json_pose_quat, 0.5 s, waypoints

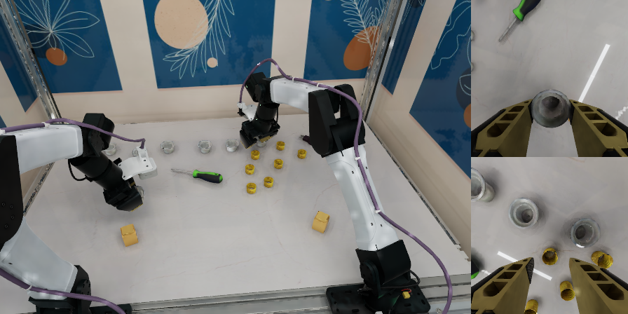R 516 -118 58, 29 14 -95, 47 -88 1, 49. L 274 222 95, 24 -32 -92, -92 -39 -10, 47. Camera -297 19 676, 77 -7 -64, -9 -100 0
{"right": {"position": [0.516, -0.118, 0.058], "rotation": [0.034, -0.957, -0.238, -0.160], "gripper": 0.049}, "left": {"position": [0.274, 0.222, 0.095], "rotation": [0.070, 0.811, -0.548, 0.193], "gripper": 0.047}}

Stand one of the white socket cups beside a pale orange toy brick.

{"right": {"gripper": 0.048}, "left": {"position": [0.230, 0.182, 0.075], "rotation": [0.088, 0.744, -0.632, 0.200], "gripper": 0.043}}
